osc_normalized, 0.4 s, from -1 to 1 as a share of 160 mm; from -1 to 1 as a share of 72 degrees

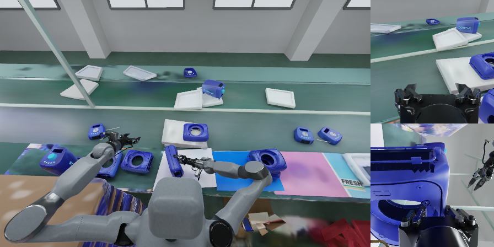R 480 66 166, 29 95 -7, -2 8 100, 34. L 544 329 337, 79 -20 -57, -26 -97 -1, 88. Camera -64 -68 1191, 65 4 -76, 4 -100 -1

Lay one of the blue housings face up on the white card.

[0.014, -0.327, 0.024, -0.330, -0.070, -0.047, 0.69, 0.000, 0.000, 0.000, 0.000, 0.000, 0.000, -1.00]
